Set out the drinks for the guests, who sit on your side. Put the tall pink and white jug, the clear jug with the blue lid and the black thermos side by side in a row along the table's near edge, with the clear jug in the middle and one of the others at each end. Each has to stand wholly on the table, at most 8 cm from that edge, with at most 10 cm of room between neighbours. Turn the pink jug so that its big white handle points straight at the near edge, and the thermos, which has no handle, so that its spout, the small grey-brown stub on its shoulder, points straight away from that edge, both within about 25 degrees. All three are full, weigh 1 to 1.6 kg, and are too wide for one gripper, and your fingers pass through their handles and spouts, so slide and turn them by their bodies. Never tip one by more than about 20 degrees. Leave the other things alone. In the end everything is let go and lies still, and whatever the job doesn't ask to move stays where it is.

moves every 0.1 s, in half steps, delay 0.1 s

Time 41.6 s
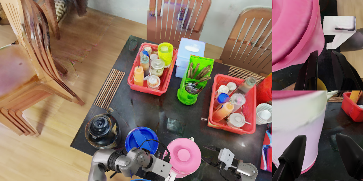C564 R568721285417529548548494588053e585692226 L526717269565574481459513410032e465704277

R548476487507516496526 L468434522498502487540
R546476487507516496509 L473436521498498487531
R541478488506516495500e502476486 L476442518498496487517
R538480486505514497500e502476488 L480446517499496489506
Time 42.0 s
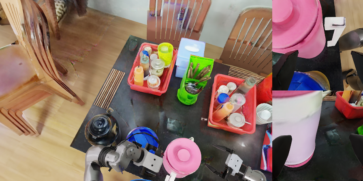C564 R574718282421530554553491584079e585689223 L521706272570569481459516410079e460699279

R534482492505512497500 L483456516499496491500e477472506
R528484496505510497500 L490470512495496494500e480476502
R525488495503508497500 L493476508494496494500
R523490494503508497500 L493478508495496494500
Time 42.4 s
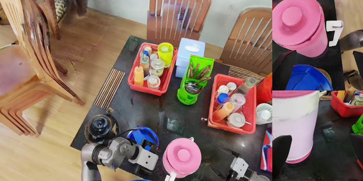C564 R577716280423529557556488582079e585687221 L518700273571567481459518411080e457694280

R523490494501508498500 L492480512497494495500
R523492494501510498500 L495482511497494495500
R522494496501510498500 L495484511497494495500
R520494496501508498500 L495484511497494495500e484486497
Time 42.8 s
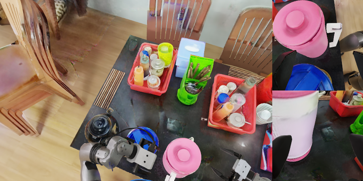C564 R579715279424530558557488581079e585686221 L517696274573566482460519411080e456692280

R520492496502508499500 L495484511495494494500e482486497
R520494496501508498500 L496486507495496496500
R518496497500508500500 L500490506495496496500
R515498498500506500500 L501494509497496497500
